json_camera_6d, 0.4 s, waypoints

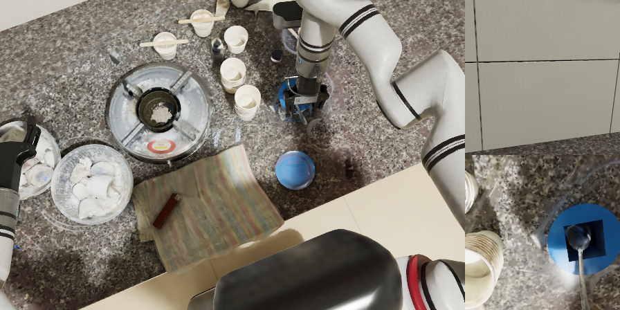R 148 -93 908, 3 49 87, 99 -12 3, 34. L -405 -51 794, -13 -85 50, 99 -14 0, 63. Camera 954, 0 -25 -97
{"right": {"position": [0.148, -0.093, 0.908], "rotation": [-0.123, -0.862, 0.492, 0.992, -0.122, 0.035], "gripper": 0.034}, "left": {"position": [-0.405, -0.051, 0.794], "rotation": [-0.068, -0.500, -0.863, 0.990, -0.143, 0.005], "gripper": 0.063}}

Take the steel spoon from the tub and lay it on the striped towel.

{"right": {"position": [0.148, -0.085, 0.920], "rotation": [-0.124, -0.860, 0.494, 0.992, -0.124, 0.034], "gripper": 0.029}, "left": {"position": [-0.405, -0.051, 0.794], "rotation": [-0.068, -0.500, -0.863, 0.990, -0.143, 0.005], "gripper": 0.063}}
